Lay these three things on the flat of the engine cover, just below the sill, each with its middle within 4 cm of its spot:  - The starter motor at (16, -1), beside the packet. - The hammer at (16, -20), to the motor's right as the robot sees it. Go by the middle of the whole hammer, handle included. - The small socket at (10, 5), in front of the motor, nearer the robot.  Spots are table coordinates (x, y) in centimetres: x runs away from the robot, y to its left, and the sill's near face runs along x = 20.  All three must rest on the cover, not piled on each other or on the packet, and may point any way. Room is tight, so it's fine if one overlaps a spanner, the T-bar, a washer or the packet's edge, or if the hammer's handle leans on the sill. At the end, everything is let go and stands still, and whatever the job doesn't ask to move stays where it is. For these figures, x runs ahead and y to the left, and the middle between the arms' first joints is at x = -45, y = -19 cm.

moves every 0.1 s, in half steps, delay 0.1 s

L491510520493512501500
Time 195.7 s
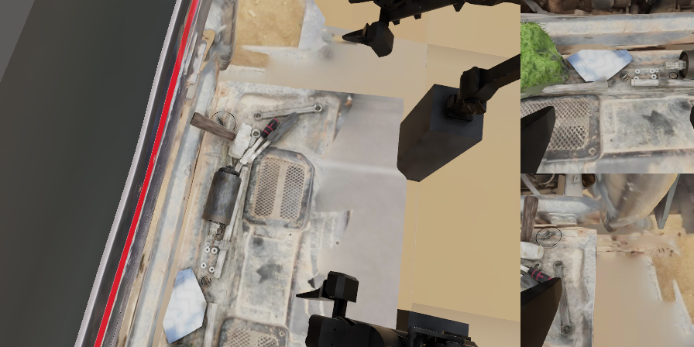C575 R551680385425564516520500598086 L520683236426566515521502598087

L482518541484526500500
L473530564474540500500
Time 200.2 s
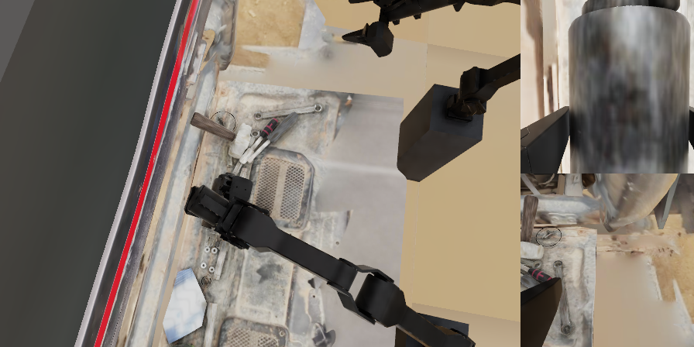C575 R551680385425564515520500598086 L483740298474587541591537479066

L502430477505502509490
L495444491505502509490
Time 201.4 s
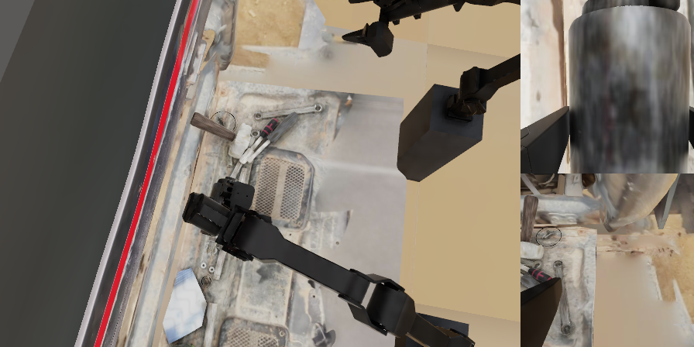C575 R551680385425564515520500598086 L483730295472586543590539480065

hold
hold
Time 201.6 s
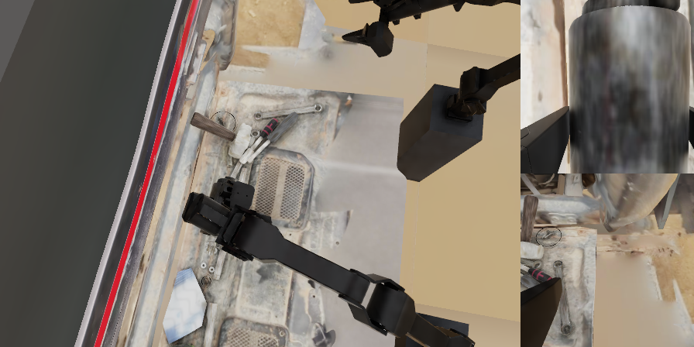C575 R551680385425564515520500598086 L483730295472586543590540480065

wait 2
R484512484496506498500 L483498480499498511490
R470524470492510496500 L467498460498494523490
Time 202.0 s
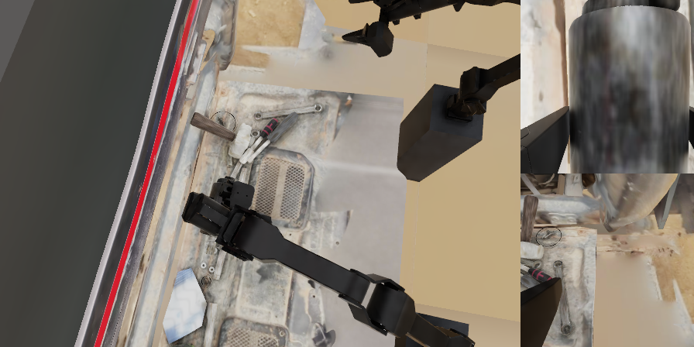C575 R550680384425564515520500598086 L483730294471586543589540480065

R450542446486516496500 L446502435497490534490
R436552436483522496500 L433508423498488541490
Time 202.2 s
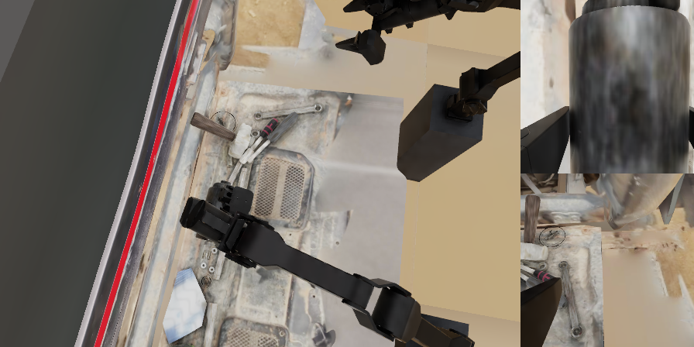C575 R547683380427566516524503597086 L480730290463583542586548482065

R429558427481526493500 L439528439497492534490
R427556428481526493500 L450546458498494523490
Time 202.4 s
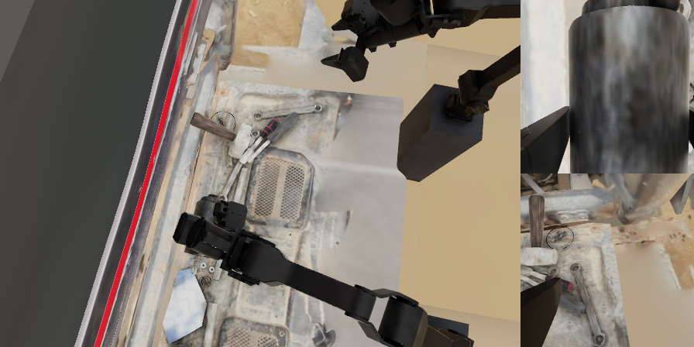C575 R540689373430569518532508594086 L473731282450577539579559485065

R427556425481526493500 L470544483498498510490
R429558424481526493500 L485538494
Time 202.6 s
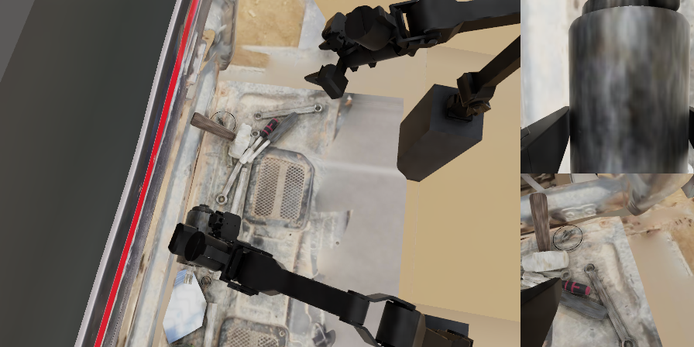C575 R533695366434572520541513591086 L469736279445574538576564485065

R429558424482526494500 L493528501
R427558425482524494500 L494526502
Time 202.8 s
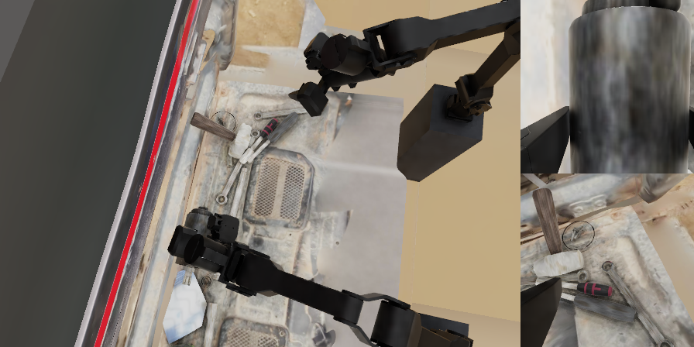C575 R526701358437575521549517585086 L468739278445574538575564485065

R429560427481524493500 L498520501
R429560427481526493500 L502516499
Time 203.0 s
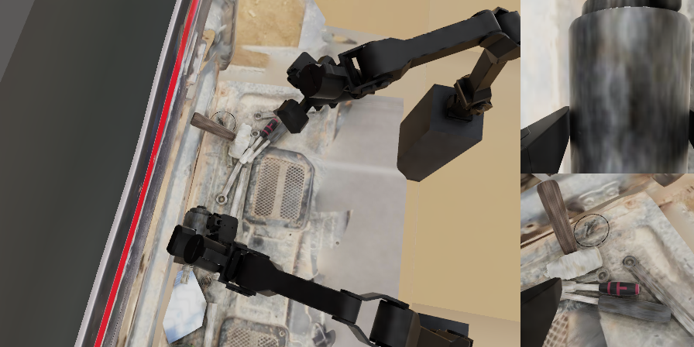C575 R519708350441578522557520580086 L467739279443572539574566486065

R429568437482528494500 L503514497
R428572448483528496500 L503514497
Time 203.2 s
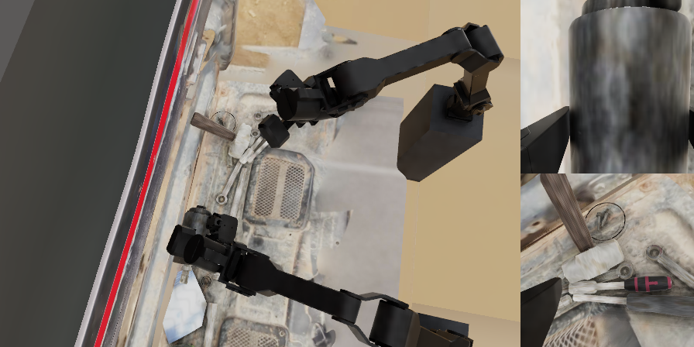C575 R512715344445581522565524573086 L466739279443572539574566486065

R442570471490522498500 L502514499
R455566490494520499500 L503514497
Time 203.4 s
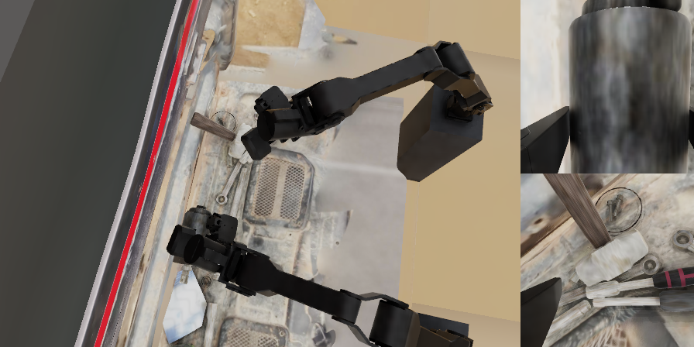C575 R505722339449583523571526565086 L466739279443572539574566486065

R476538499497510500500 L502510499
R492512499 L502512499
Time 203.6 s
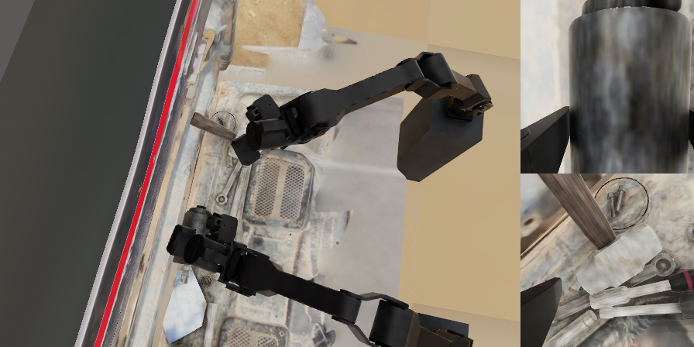C575 R501729338451583525575526561086 L466739279443572539574566486065

R497496500 L502508499
L502506499
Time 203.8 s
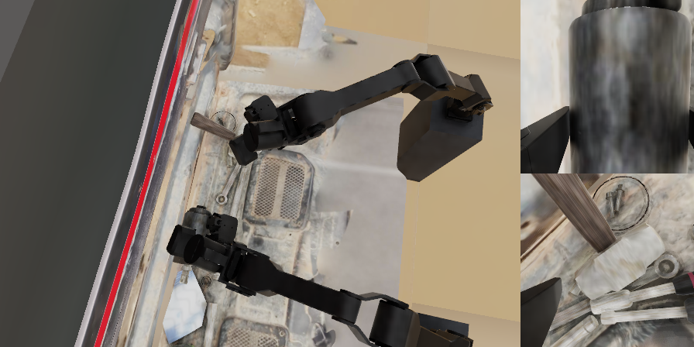C575 R501729339451583525576526560086 L466739279443572539574566486065

L502504499
L500506500
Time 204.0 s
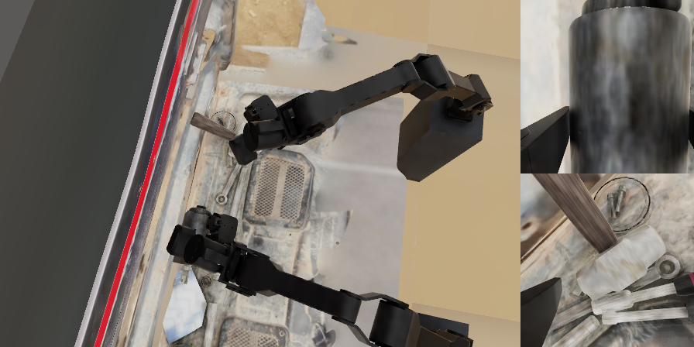C575 R501729339451583525576527560086 L466739279443572539574566485065

L500504500
hold
L503504500
L500504497
hold
R489520509
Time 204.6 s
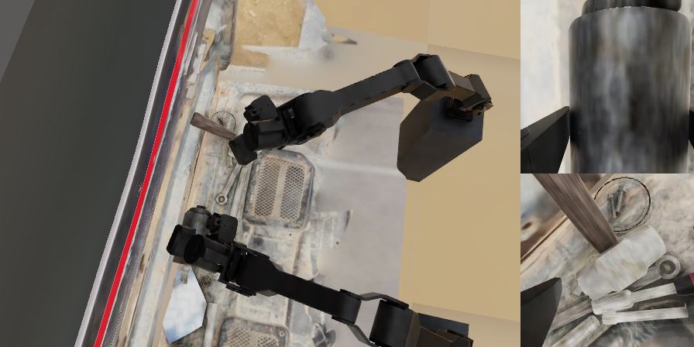C575 R501729339451583525576527560086 L466739279443572539574566485065

R477538516502500499500
R471554521
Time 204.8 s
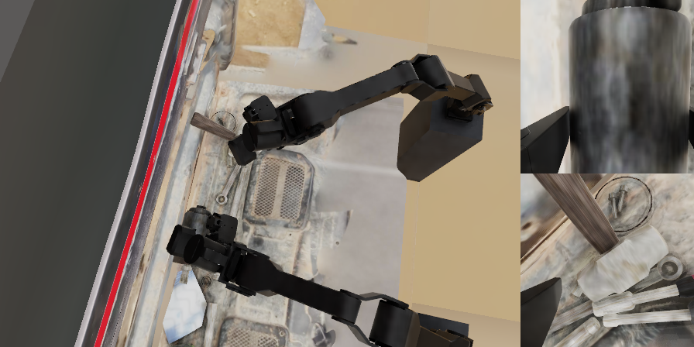C575 R499731339451583525575527560086 L466739279443572539574566485065

R468554524503498500500
R472544516 L500500500500500500515
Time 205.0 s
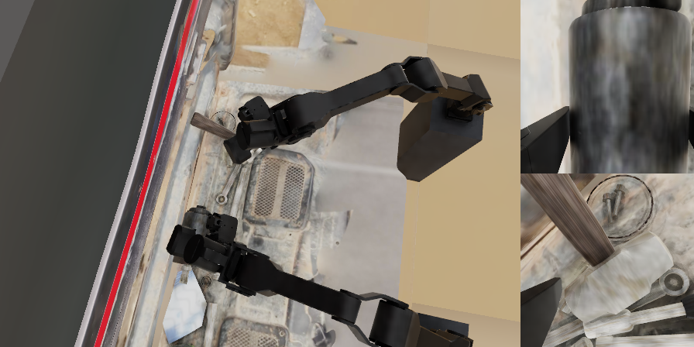C575 R497737342451583526576526560086 L466739279443572539574566485065

R476536512 L500500500501500502515
R482528510 L500500500500500500512
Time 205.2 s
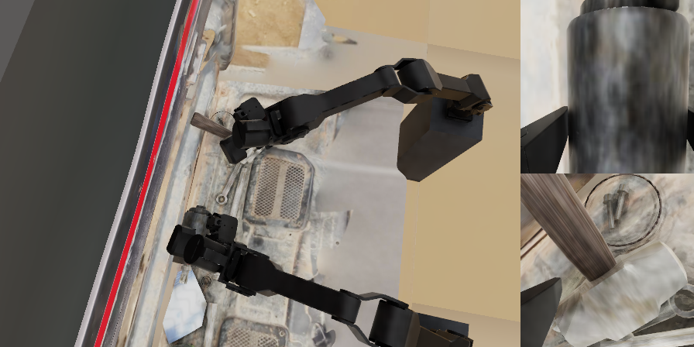C575 R494742344451583526575525561086 L466739279443572539574566485075

R485518510 L500498500
R493514504
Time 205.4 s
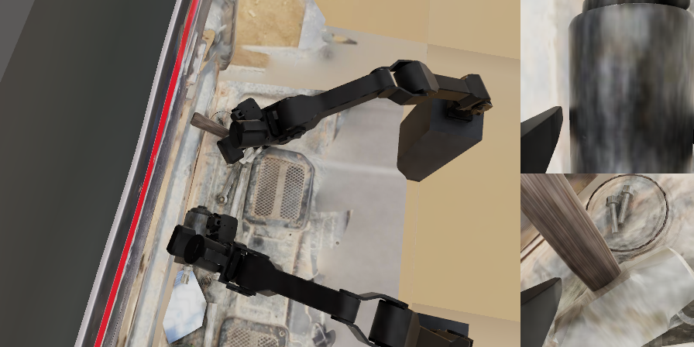C575 R492743344450582526575526561086 L466739279443572539574566485077

R500510503
R501510502500500497464 L515484490500500500509
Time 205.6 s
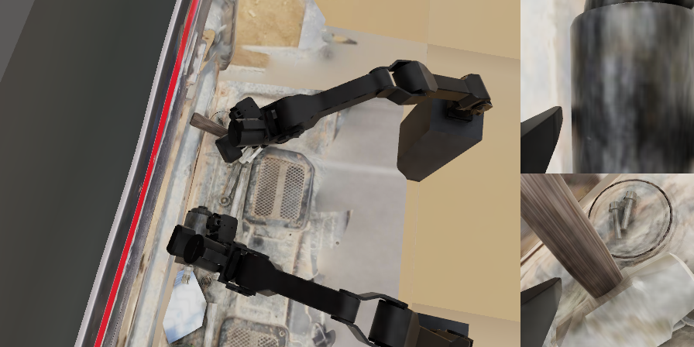C575 R491743344449582526574527561086 L466739279443572539574566485078

R501510502500500497464 L529470481500500497509
R502506499500500497479 L542452473
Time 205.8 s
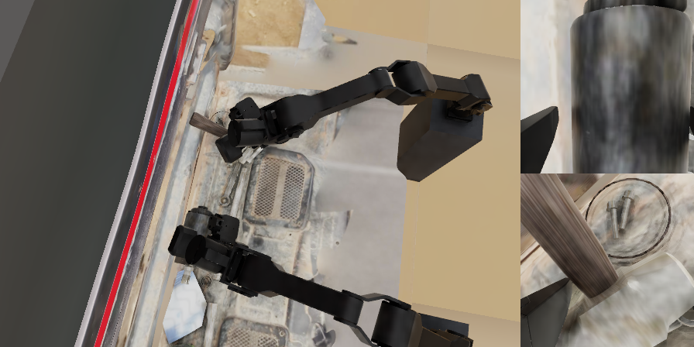C575 R491743345449582526575526561072 L468737278443572539574566485085

R504510502500502497481 L550438469
R501508502499500498481 L555446494512484493500
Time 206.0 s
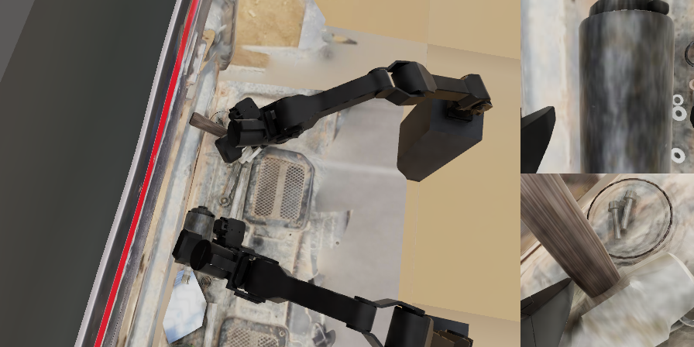C575 R491743345449582526575526561070 L472732275444573539574565485086

R502508499500500497481 L556456524524470488500
R510482502 L544478552534460485495
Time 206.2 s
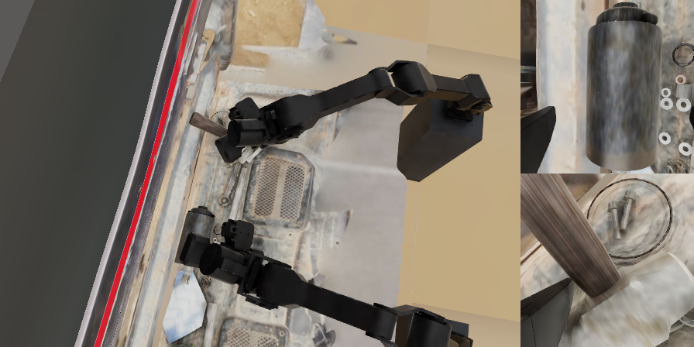C575 R491743345449582526575526561070 L478726275443572539576564493086

R517458502499498498490 L527494564536458483495
R513442515490492503490 L521504569536458483500
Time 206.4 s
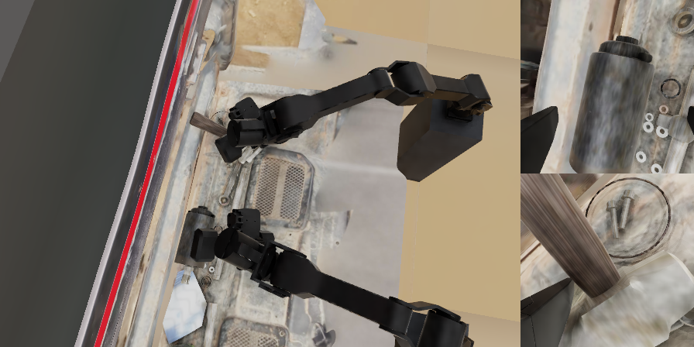C575 R492743345451583526575525561070 L481724281441571539579560511081

R507424528484486508490 L520502571536458483500
R492418546473476515490 L520504571536456483495
